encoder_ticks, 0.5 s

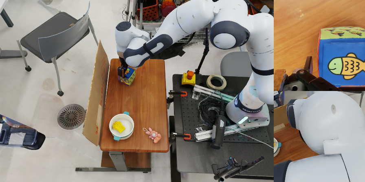R joints -12 34 -4 -103 2 137 7, 628 -178 74, 0 0 -100, 40 92 0, 88. Camera 501 565 1081, 5 -52 -85, -100 -9 -1
1909,2439,2003,872,2070,3611,2129,88

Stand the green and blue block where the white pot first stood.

1908,2474,2005,891,2075,3627,2138,43
